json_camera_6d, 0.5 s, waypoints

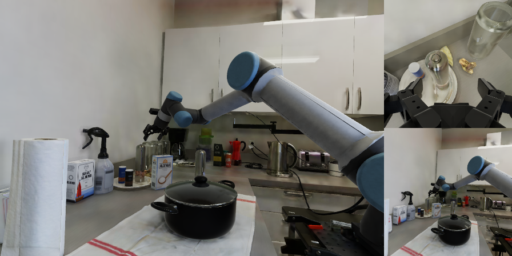R -224 63 1047, -49 76 43, 68 3 73, 85. Camera 320, 4 -100 0
{"arm": {"position": [-0.224, 0.063, 1.047], "rotation": [-0.544, -0.648, 0.532, 0.681, 0.030, 0.732], "gripper": 0.085}}

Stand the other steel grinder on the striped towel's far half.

{"arm": {"position": [-0.260, 0.073, 1.041], "rotation": [-0.549, -0.643, 0.534, 0.678, 0.030, 0.734], "gripper": 0.085}}
